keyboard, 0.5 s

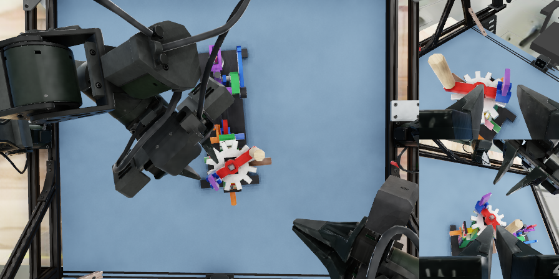R 106 327 -115, -74 61 29, 10 -32 94, 3. L -22 398 -46, 56 57 -60, -73 -1 -68, 32. Camera 697, -3 100 -2, 100 3 0

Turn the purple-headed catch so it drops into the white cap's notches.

R> x1 L> a2 f4 s5 k2 e6 l3
